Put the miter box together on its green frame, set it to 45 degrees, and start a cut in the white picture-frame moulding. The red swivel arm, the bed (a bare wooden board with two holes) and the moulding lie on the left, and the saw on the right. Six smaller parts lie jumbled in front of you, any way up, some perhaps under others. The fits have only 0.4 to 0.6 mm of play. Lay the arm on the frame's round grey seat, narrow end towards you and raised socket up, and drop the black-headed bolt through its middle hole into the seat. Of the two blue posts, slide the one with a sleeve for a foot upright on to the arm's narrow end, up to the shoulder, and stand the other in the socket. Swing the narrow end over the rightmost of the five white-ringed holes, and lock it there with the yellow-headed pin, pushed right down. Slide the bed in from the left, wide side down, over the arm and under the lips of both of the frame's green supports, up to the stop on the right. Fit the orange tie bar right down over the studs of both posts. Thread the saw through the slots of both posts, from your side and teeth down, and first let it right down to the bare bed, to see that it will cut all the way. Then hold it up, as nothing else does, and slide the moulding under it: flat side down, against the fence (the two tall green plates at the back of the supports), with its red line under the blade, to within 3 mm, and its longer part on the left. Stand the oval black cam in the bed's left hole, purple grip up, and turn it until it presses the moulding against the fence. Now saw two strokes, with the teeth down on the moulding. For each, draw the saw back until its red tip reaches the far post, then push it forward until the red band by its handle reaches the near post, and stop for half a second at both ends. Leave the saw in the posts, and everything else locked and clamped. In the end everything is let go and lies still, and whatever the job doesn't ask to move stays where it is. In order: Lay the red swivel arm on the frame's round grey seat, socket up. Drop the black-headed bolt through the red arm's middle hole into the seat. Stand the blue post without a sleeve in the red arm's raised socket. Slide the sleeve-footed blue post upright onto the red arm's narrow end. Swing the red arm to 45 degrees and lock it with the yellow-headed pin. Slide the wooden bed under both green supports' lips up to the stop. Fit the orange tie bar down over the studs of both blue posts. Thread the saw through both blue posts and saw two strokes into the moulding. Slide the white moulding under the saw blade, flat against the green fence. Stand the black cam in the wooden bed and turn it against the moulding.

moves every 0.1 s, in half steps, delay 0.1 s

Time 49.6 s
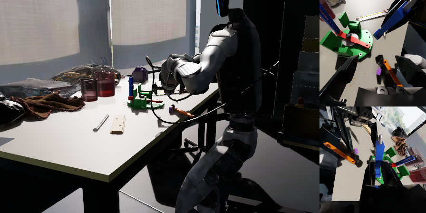C515 R513555542434540437425467558012e585527593 L512562530498558581600501503081e527534450

R485486490449504459490
R485486490447502462490
R485486490446500464490
R484490492449498468490
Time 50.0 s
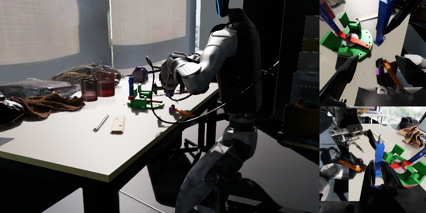C515 R511555541441535427423501563012e581530591 L512562530498558581600501503081e527534450

R480490495451498469490
R478500500461498476490
R476510504469498482490
R470526510482500491490
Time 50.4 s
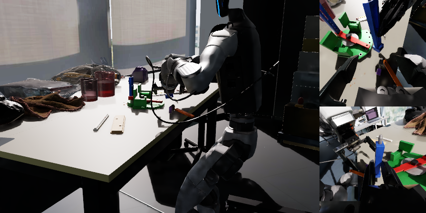C515 R508558539447524419425533558012e576535589 L512562530498558581600501503081e527534450

R466534514490500497490
R475522514
R488506510
R496492504
